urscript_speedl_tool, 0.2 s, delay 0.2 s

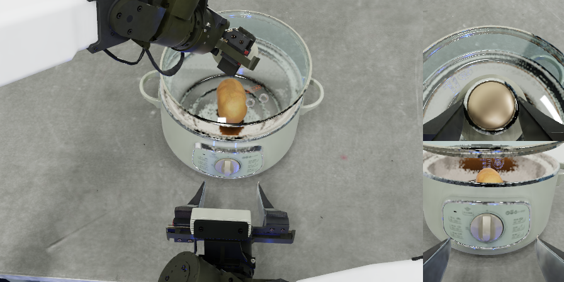R 28 521 261, 6 24 97, 100 -1 -5, 74. L 32 407 443, 52 68 51, 70 0 -71, 45. Camera 625, 0 83 55, 100 0 0

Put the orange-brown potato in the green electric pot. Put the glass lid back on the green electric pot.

speedl(in_tool([0.000, 0.000, 0.000, 0.00, 0.00, 0.00]), a=5) # right
rq_move(37) # right
speedl(in_tool([-0.037, -0.001, 0.029, 0.00, 0.00, 0.00]), a=5) # left
rq_move(255) # left
